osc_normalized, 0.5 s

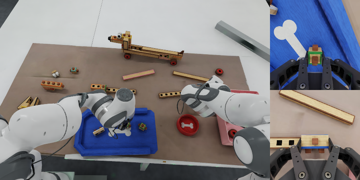R 586 -376 39, 55 3 -83, 18 -98 8, 64. L 333 49 27, -1 0 -100, 90 -43 -1, 32. Camera 0 -1 975, 51 1 -86, 6 -100 2

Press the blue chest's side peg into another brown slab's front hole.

[0.004, 0.002, 0.064, 0.006, -0.040, -0.001, -0.86, 0.000, 0.000, 0.000, 0.000, 0.000, 0.000, -0.32]
